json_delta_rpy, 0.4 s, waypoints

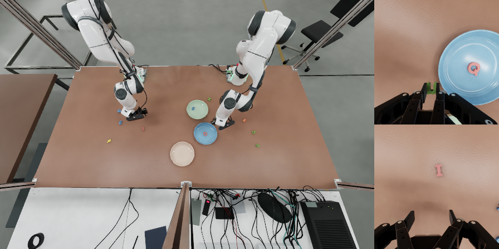R 432 -385 79, -1 -3 -100, 25 -97 2, 74. L 497 263 78, -1 -1 -100, 45 -89 0, 22. Camera 854 30 1051, -33 -1 -94, 0 100 -1

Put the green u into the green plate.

{"right": {"position": {"x": 26.1, "y": -170.0, "z": -8.2}, "rotation": {"roll": 1.7, "pitch": -0.7, "yaw": -16.6}}, "left": {"position": {"x": -90.7, "y": -121.6, "z": -9.0}, "rotation": {"roll": 0.6, "pitch": -0.7, "yaw": 0.4}, "grip": 0.00}}
